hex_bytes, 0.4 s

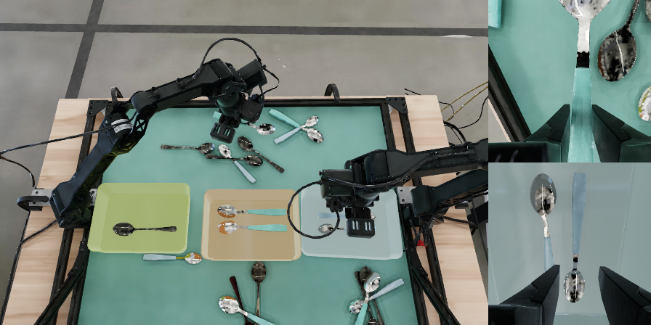R 257 922 292, 0 100 0, 7 0 100, 28. L -43 935 562, 12 99 12, -35 15 -92, 15. Camera 1016, -2 91 42, 100 2 0

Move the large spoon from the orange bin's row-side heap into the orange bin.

800800800800800800A4A7FB8007BE7F880771DFFF
